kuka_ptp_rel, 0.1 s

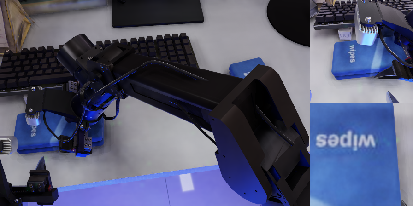R joints 35 140 115 -40 -26 -44, 425 75 14, 5 57 -82, 99 -12 -2, 77. L joints -35 78 24 26 -20 -9, 333 145 96, 86 -19 -48, -22 -98 -1, 79. Camera 70 -27 611, 53 -12 -84, -23 -97 0

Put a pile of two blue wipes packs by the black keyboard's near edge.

R: PTP_REL {A1 0.04, A2 0.44, A3 0.11, A4 0.50, A5 -0.10, A6 0.02}
R: GRIP(60.4)
L: GRIP(79.9)
